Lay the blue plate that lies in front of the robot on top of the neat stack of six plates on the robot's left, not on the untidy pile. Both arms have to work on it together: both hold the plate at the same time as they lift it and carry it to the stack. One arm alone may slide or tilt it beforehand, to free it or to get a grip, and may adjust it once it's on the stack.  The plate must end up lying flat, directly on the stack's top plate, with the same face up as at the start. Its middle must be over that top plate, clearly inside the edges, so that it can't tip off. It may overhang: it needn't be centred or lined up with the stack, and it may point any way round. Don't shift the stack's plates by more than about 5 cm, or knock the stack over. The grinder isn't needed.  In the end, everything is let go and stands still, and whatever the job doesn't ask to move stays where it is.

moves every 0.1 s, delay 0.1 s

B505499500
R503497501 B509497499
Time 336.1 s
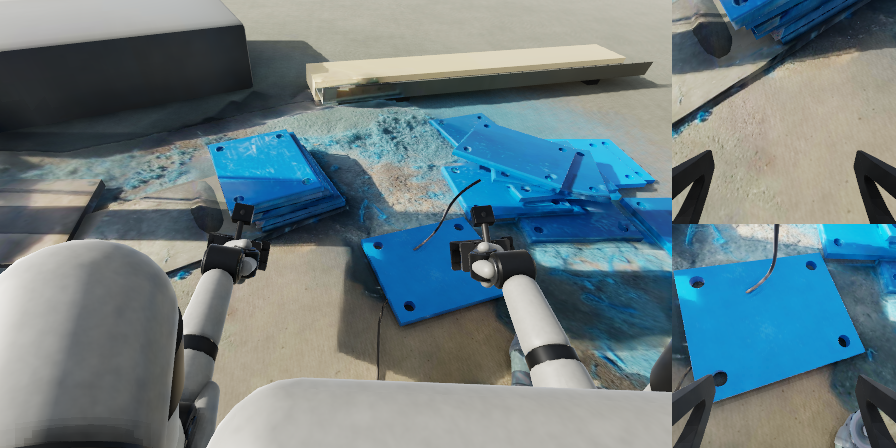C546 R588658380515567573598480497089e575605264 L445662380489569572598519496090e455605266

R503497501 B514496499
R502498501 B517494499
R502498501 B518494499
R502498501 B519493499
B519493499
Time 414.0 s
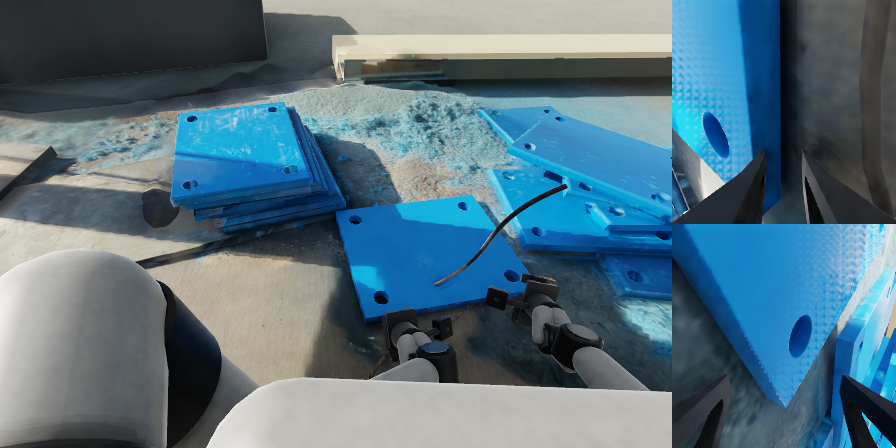C546 R617676363517557580513418556069e593598255 L535684344487573567513569428023e489604271

L498503500499500500516
L498503500499500500516
L498503500499500500516
L498503500499500500516
L498503500499500500516
L498503500499500500516
L498503500499500500516
L498503500499500500516
L498503500499500500516
L498503500499500500516
L498503500499500500516
L498503500499500500516
L498503500499500500516
L498503500499500501488
L498503500499500500488
L498503500500500500490
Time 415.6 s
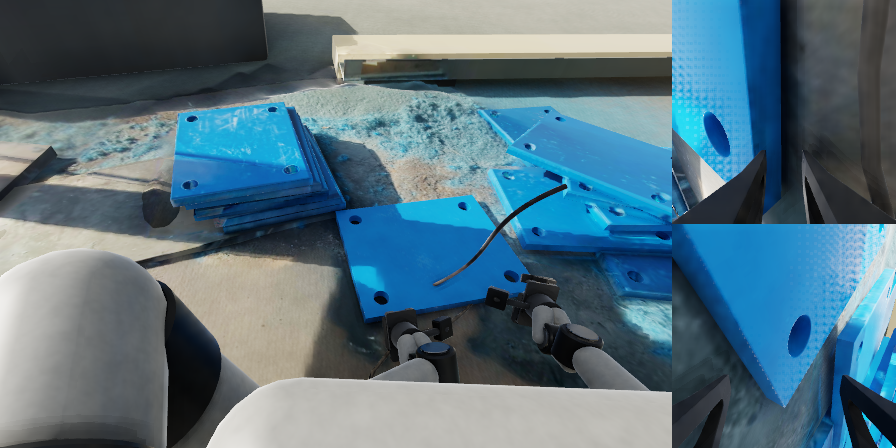C546 R617676363517557580513418556069e593598255 L535684344487573567513568428018e489604271

L498501500
L499500501
hold
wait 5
L500502502
L500503502
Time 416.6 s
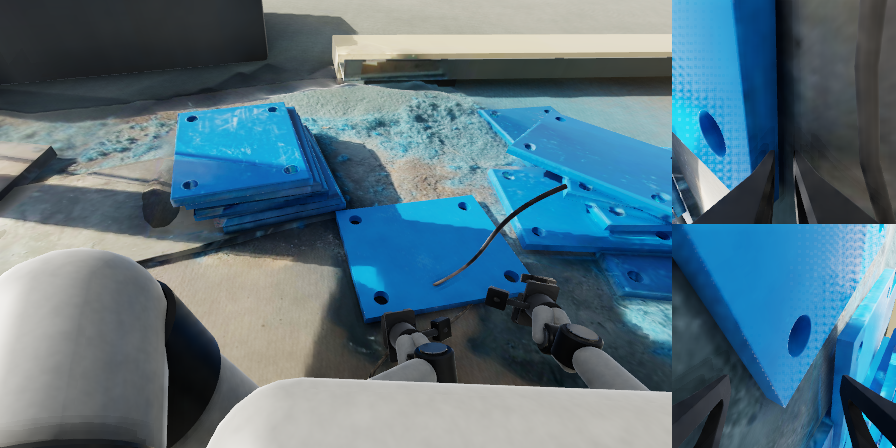C546 R617676363517557580513418556069e593598255 L534685344487573567513568428012e489604271

L500503502
L501503502
L500503501
L500503500
L500503500
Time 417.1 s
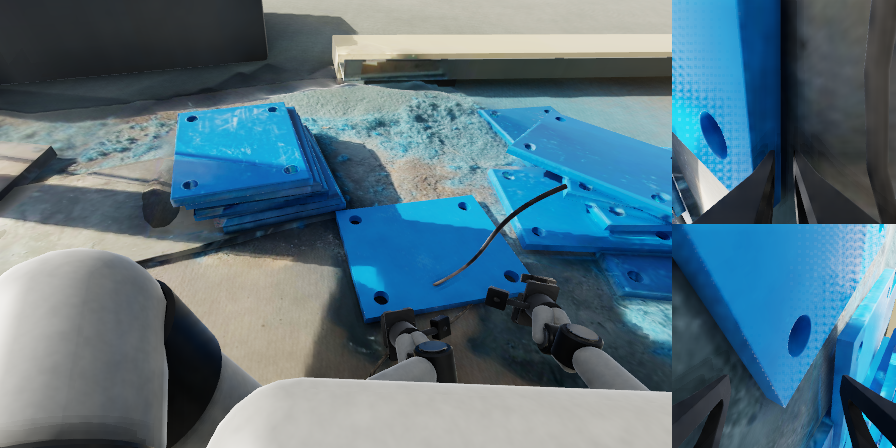C546 R617676363517557580513418556069e593598255 L534685345487573567514568428012e490604271

L500503500
L500503500
L500503500499501500505
L500503500499501500505
L500503500
L500503500
L500503500
L500503499500501500508
L500503499500501500508
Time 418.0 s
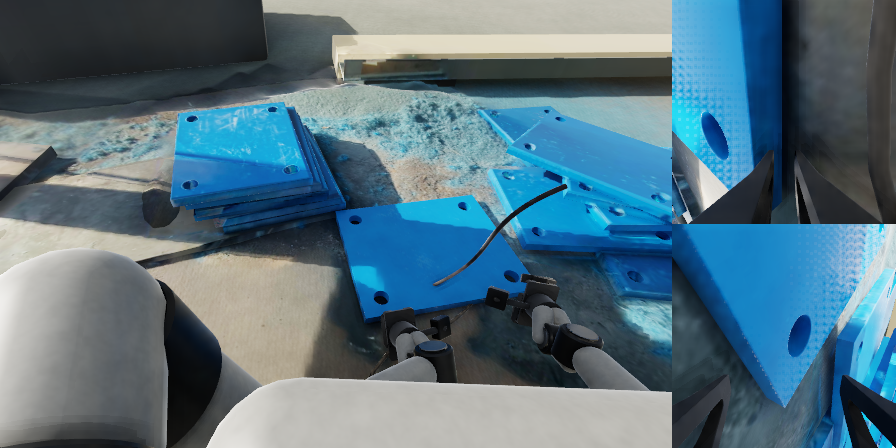C546 R617676363517557580513418556069e593598255 L534685345487573567513569428013e490604271

L500503500500501500508
L500503499499501500508
L500503499499501500508
L500501501500501500508
L500500503500500500508
L501499504501501500508
L501497506501501500508
L501496507501500500508
L502495508502500500508e503502497
L501494509502500500508e502503497
L501493510502501500508
L501493510502501499508
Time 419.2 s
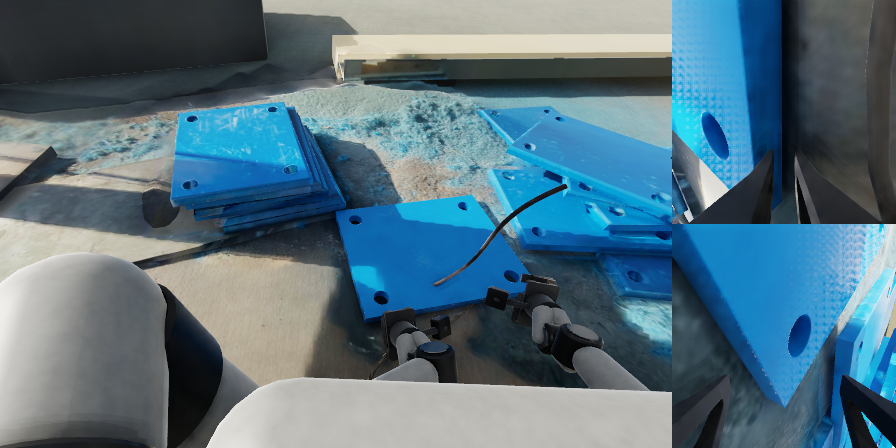C546 R617676363517557580513418556069e593598255 L534685345487573567513569428013e490605270

L501494510503501500507
L502493510503501500507
L501493510503501500507
L501494510503501500507
L501494510503501500507
L501494510503501500507
L501494510503501500507
L501494510503501500507
L501494510503501500507
L501494510503501500507
L501494510503501500507
L501493510503501500507
L501494510503501500511
L501494510503501500511
L501494510503501500511
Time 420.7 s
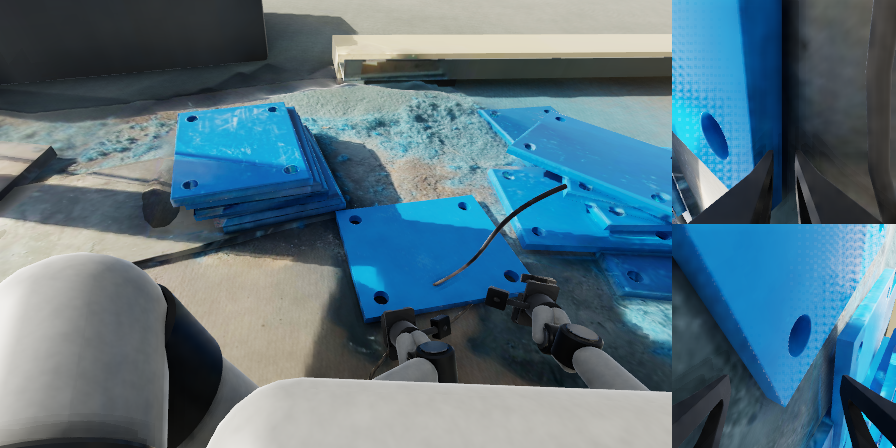C546 R617676363517557580513418556069e593598255 L534685345487573567513568428014e490605270

L501494510503501500511
L501494510503501500511
L501493510503501500514
L501493510503501500514
L501494510503501500514
L501494510503501500514
L501494510503501500514
L501494510503501500514
L501494510503501500514
L501494510503501500514
L501494510503501500514
L501494510503501500514
L501494510503501500514
L501493510503501500514
L502493510503501500514
L501494510503501500514
L501494510503501500514
L501494510503501500514
L501494510503501500514
L501494510503501500514
L501493510503501500515
L502493510503501500515
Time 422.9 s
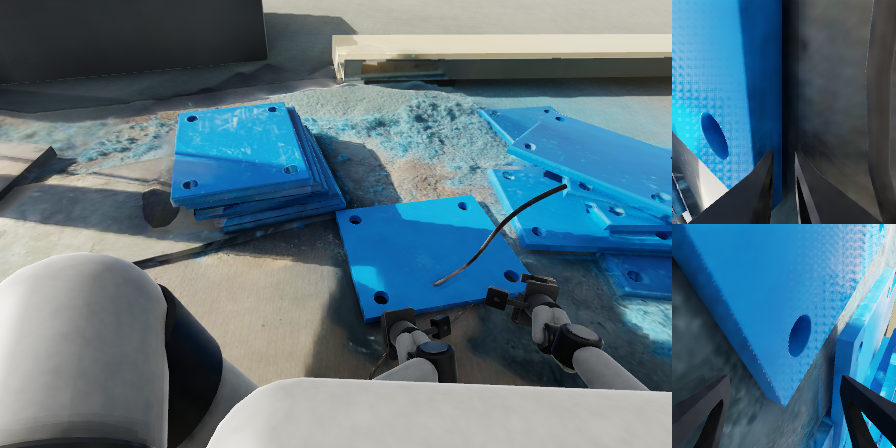C546 R617676363517557580513418556069e593598255 L534685345487573567513568428014e490605270

L501494509503501500516
L501493509503501500516
L502493509503501500517
L502493509503501500517
L502493509503501500518
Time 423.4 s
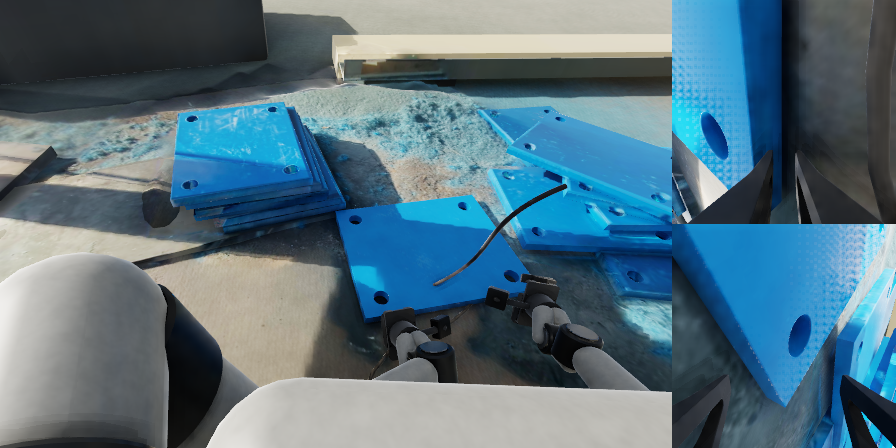C546 R617676363517557580513418556069e593598255 L534685345487573567514568428014e490605270

L501493509503501500518
L501492508503501500519
L502492508503501500519
L500500500500500500517
L500500500500500500514 B500500500
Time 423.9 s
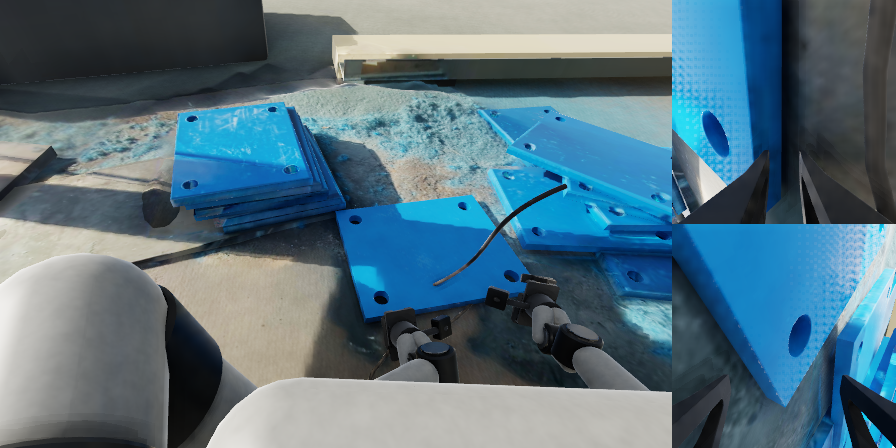C546 R617676363517557580513418556069e593598255 L534684345487573567514568428019e490605269

L500499501500500500514
L500499501501500500513
L500500502501501500512
L500500502500501500512
L500500502500501500488
